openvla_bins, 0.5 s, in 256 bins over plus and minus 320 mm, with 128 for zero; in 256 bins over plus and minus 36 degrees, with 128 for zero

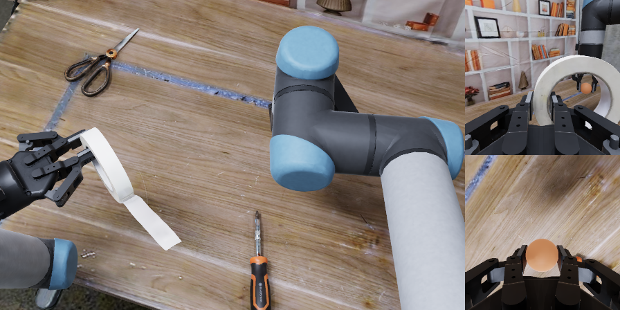R 94 7 971, 0 46 89, 39 82 -43, 38. L -224 -13 886, 82 -48 31, 57 73 -38, 21. Camera 1043, 0 -46 -89

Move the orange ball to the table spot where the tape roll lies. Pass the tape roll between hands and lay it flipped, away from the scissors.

127 127 127 128 128 128 114 127 128 126 131 132 126 0
